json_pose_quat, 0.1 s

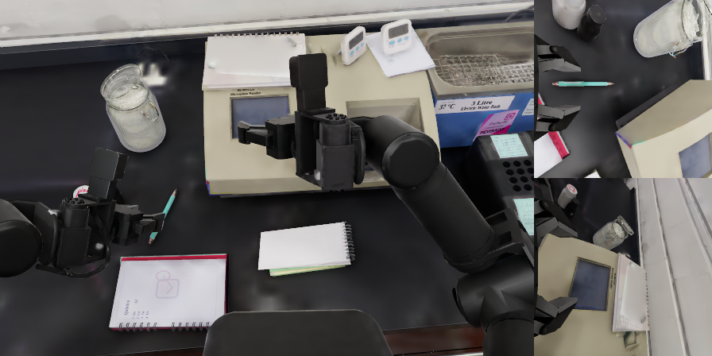R 519 37 237, 68 48 -55, 40 -87 -27, 85. L 422 264 84, 56 -26 -79, -33 -94 8, 52. Camera 5 7 859, 54 3 -84, 2 -100 -3
{"right": {"position": [0.519, 0.037, 0.237], "rotation": [0.217, -0.871, -0.125, -0.422], "gripper": 0.085}, "left": {"position": [0.422, 0.264, 0.084], "rotation": [0.091, 0.934, -0.145, 0.313], "gripper": 0.052}}

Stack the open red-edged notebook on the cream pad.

{"right": {"position": [0.485, 0.049, 0.224], "rotation": [0.225, -0.866, -0.132, -0.427], "gripper": 0.084}, "left": {"position": [0.403, 0.269, 0.084], "rotation": [0.111, 0.927, -0.143, 0.329], "gripper": 0.059}}
